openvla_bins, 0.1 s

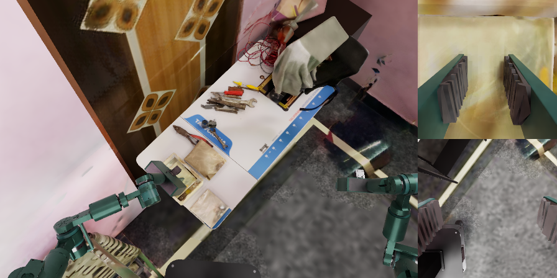R 502 169 1243, 0 15 99, 100 7 -1, 80. L -127 158 1440, 30 7 95, 70 66 -28, 30. Camera 1430, 2 -40 -92

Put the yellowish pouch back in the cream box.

128 128 128 128 128 128 255 128 128 129 127 129 129 173
